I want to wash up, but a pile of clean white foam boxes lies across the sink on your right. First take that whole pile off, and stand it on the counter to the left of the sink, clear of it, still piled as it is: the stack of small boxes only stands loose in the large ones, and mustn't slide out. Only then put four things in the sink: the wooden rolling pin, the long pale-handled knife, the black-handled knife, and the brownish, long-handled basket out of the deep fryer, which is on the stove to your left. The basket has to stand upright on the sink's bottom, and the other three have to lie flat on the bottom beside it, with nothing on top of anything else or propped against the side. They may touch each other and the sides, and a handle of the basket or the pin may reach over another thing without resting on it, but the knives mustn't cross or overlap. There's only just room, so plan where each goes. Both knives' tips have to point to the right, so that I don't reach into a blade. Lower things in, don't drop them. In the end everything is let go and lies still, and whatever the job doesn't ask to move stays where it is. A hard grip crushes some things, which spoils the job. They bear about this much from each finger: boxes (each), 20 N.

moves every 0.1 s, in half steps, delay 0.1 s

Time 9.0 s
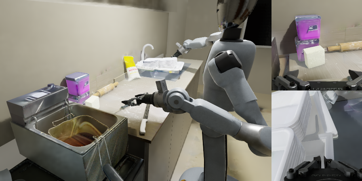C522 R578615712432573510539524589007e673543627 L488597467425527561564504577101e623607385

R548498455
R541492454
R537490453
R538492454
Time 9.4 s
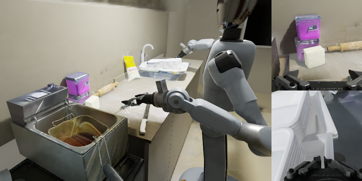C522 R588616704433574510539524589007e687548621 L488597467425527561564504577101e623607385

R540492452
R540492450
R542500441
R540504434
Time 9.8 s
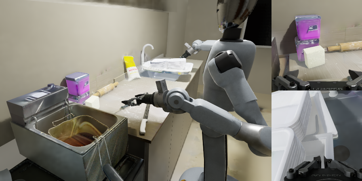C522 R596614694432572510539525589007e699552614 L488597467425527561564504577101e623607385

R523504456
R509502454
R506500439
R508502446
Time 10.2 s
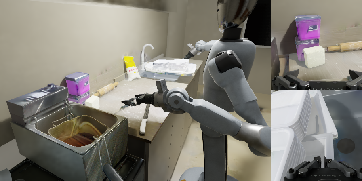C522 R600614684432572510539525589007e708550607 L488597467425527561564504577101e623607385

R494502447
R482500439
R485502439
R481504440
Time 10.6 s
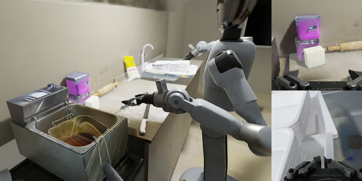C522 R598614673432572510539525589007e713548602 L488597467425527561564504577101e623607385

R475504438
R474502439
R474502439
R471502437
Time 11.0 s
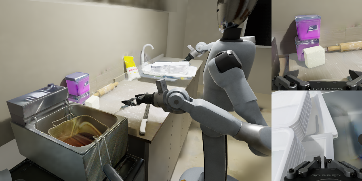C522 R593615661432572510539525589007e715547599 L488597467425527561564504577101e623607385

R474504442
R473506444
R468506442
R470504449
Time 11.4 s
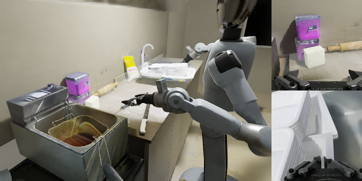C522 R587615650432573510540524589007e716547598 L488597467425527561564504577101e623607385

R469504451
R462506447
R469506454
R468506455
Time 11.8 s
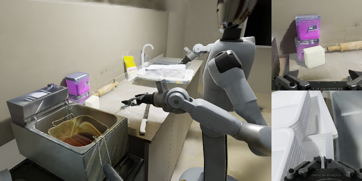C522 R580616640432573510539525589007e715548600 L488597467425527561564504577101e623607385

R461508454
R468506461
R470508465
R461510463e476512524
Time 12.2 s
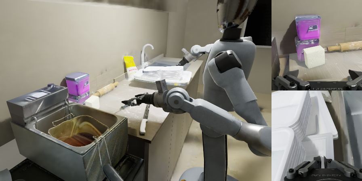C522 R574618633432573510539524589007e711549603 L488597467425527561564504577101e623607385

R452512446e469514532
R450510450
R451510456
R452512455
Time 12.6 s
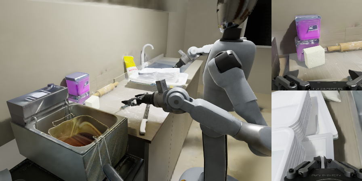C522 R564620625432573510540525589007e705550610 L488597467425527561564504577101e623607385

R454514456
R455514457
R474510472
R479510476
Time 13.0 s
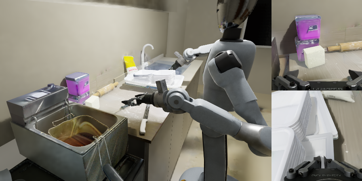C522 R555622617432572510539525589007e695549617 L488597467425527561564504577101e623607385

R476514476
R476514473
R485518481
R489518488
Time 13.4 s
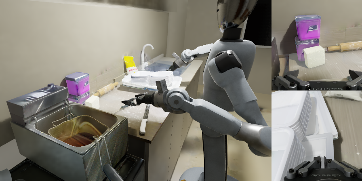C522 R550624613432572510539525589007e689549620 L488597467425527561564504577101e623607385

R494520492
R496514496
R501516499
R501516501
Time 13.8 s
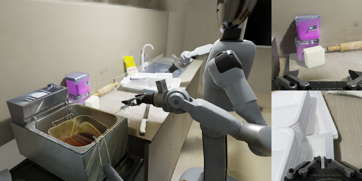C522 R548626611432573509539525589007e686549622 L488597467425527561564504577101e623607385

R503518500
R501516499
R503512500
R503506500
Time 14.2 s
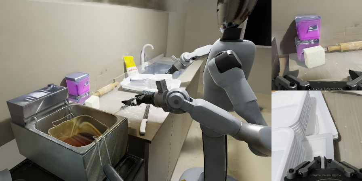C522 R548629611432573510539525589007e685549623 L488597467425527561564504577101e623607385

hold
hold
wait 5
R500500500500500500528
R500500500500500500528
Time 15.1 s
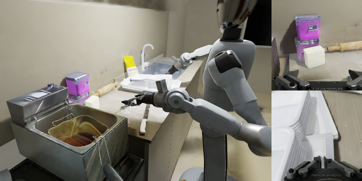C522 R548629611432573510539524589011e685549623 L488597467425527561564504577101e623607385

R500500500500500500520
R500500500500500500505
hold
hold
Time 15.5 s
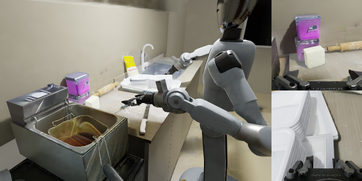C522 R548629611432573510539524589034e686549622 L488597467425527561564504577101e623607385

hold
R509454508
R518408513
R500380508506494505500
R487384494512486505500
R470398476516478503500
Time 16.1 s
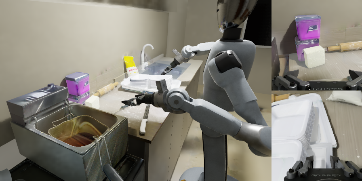C522 R551614612433573508536523591034e690549620 L488597467425527561564504577101e623607385

R456406466517472505500
R441424458517468505500
R431436460520468505500
R431458466519472503506
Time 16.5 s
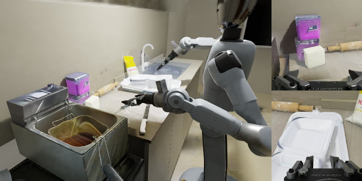C522 R542597604430571503516512598034e683547623 L488597467425527561564504577101e623607385

R430470473520472502506e425436521
R444480479516478501500
R444490482513482501506
R435496480513480501506
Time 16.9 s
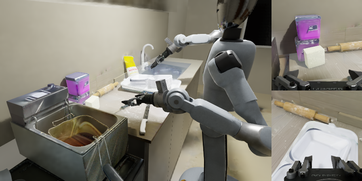C522 R529592598428570498498500600040e669537627 L488597467425527561564504577101e623607385

R439500481511480499500
R440502484511480499506e432436495
R434502481513480501505e424426489
R440500486516482501500
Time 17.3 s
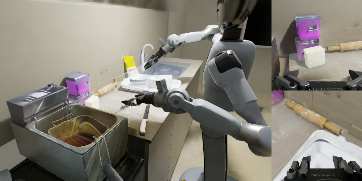C522 R516592593429570493482492598047e655528628 L488597467425527561564504577101e623607385

R438498485513480501506
R434500481513480501505
R438502485513482501500e428444473
R437500481511480502506e426440466
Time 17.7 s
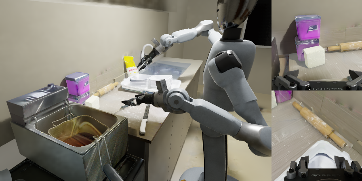C522 R503592589430570489468483593053e640519625 L488597467425527561564504577101e623607385

R434498490516480501506
R440498489513482501500
R437500484513482501506
R432502483513480501505e427476462
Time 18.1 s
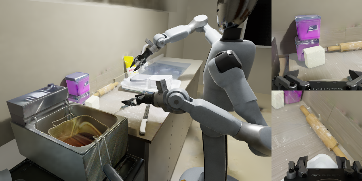C522 R490592585431571485454474585060e625511619 L488597467425527561564504577101e623607385

R435498480511482502500e431476460
R437502489514482502506
R434504484514480502505
R438506485513482501500
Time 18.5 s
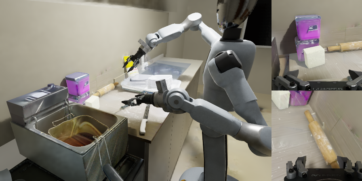C522 R477592580433572481442466574066e611508612 L488597467425527561564504577101e623607385

R438514485513482501500
R434522487513480501500
R443526486513482501500
R449534492511484502505
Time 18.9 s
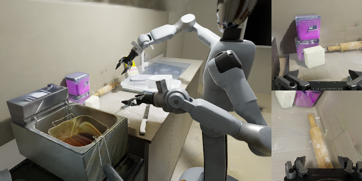C522 R465596576436573477432459561068e598511604 L488597467425527561564504577101e623607385

R454544491510482501505
R460548494510486501500
R474528499506494500500e474534493
R483522498504494498500e483532498
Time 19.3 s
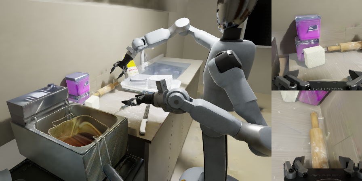C522 R457604573438575476426455550072e588517599 L488597467425527561564504577101e623607385

R479520497503494503500
R480522495503494503500
R485520492503494500500
R489514498503496500500
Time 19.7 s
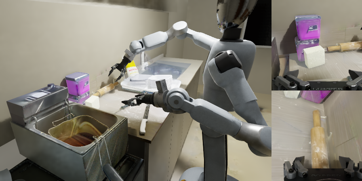C522 R453609573439575474424453545072e584522598 L488597467425527561564504577101e623607385

R490512499503496500500
R492514500e495526503
R492514500503496500500e495528506
R491510495
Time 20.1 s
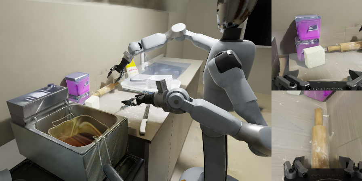C522 R452612572440576475422452541072e582525597 L488597467425527561564504577101e623607385

R490504499
R496502496
hold
hold
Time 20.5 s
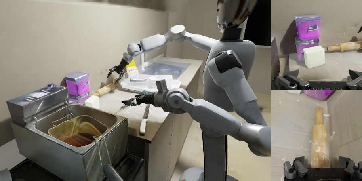C522 R451613572440576474422452541072e581529596 L488597467425527561564504577101e623607385

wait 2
R484518497501498501500
R470540495
R466552493
R464552498500498500500
R469546505e473564470
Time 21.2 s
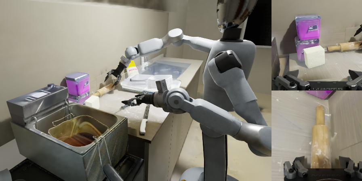C522 R445621570440575473422452539072e576536592 L488597467425527561564504577101e623607385

R474542509e477560472
R478534507
R479530508
R488518508500502500464
